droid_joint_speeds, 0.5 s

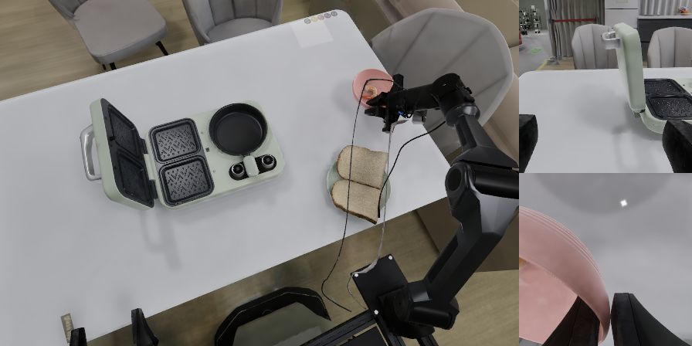R joints -29 125 -100 39 56 69, 491 -452 91, 50 28 -82, -80 51 -31, 6. L joints -1 0 3 6 4 -5, 184 286 197, 100 -4 -6, -4 -100 -5, 83. Camera 156 19 784, 34 -14 -93, -34 -94 2

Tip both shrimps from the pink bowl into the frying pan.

[0.00, -0.01, 0.02, 0.00, -0.01, -0.01, 1.00, 0.00, 0.00, 0.00, 0.00, 0.00, 0.00, 0.00]
